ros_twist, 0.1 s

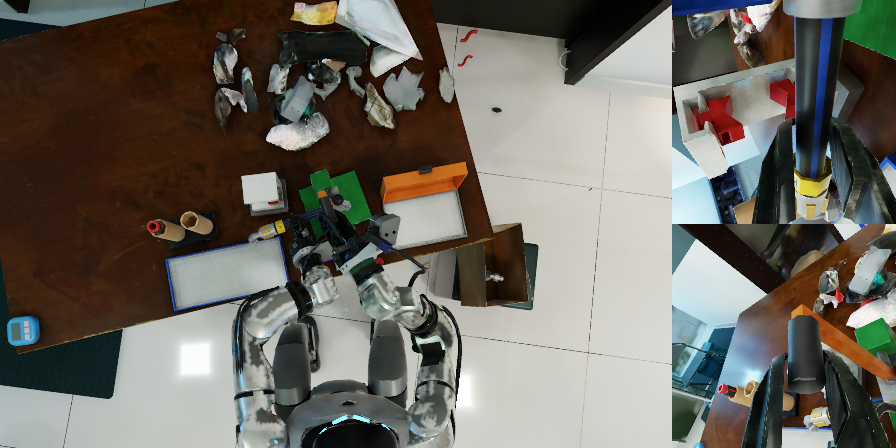R 370 11 286, 86 47 -19, 22 -69 -69, 20. L 388 86 76, 84 30 -45, -43 -14 -89, 17. Camera 261 5 1189, 10 -1 -99, -5 -100 0

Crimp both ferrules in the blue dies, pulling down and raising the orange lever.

right_twist: {linear: {x: 0.018, y: -0.050, z: 0.003}, angular: {x: -0.07, y: -0.03, z: 0.00}}
right_gripper: {position: 0.000}
left_twist: {linear: {x: -0.001, y: 0.001, z: -0.003}, angular: {x: 0.00, y: 0.00, z: 0.00}}
left_gripper: {position: 0.000}
